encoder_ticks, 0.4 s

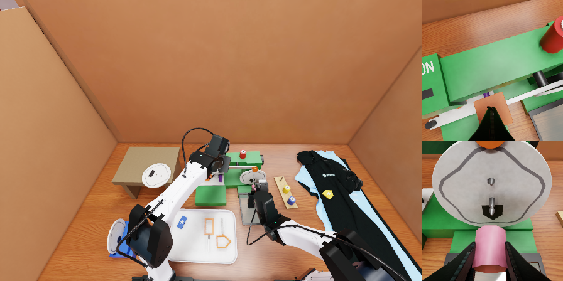R joints 31 86 28 28 25 14, 360 -121 121, 89 3 -45, 4 -100 0, 26. L joints -28 102 94 -43 -6 -8, 427 43 250, 61 -20 -77, -31 -95 1, 0. Camera -41 52 863, 70 5 -71, 3 -100 -3
2404,3023,2363,2363,2330,2209,26,1729,3205,3118,1554,1976,1958,0

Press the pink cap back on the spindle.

2399,3029,2371,2362,2325,2206,14,1729,3205,3118,1554,1976,1958,0
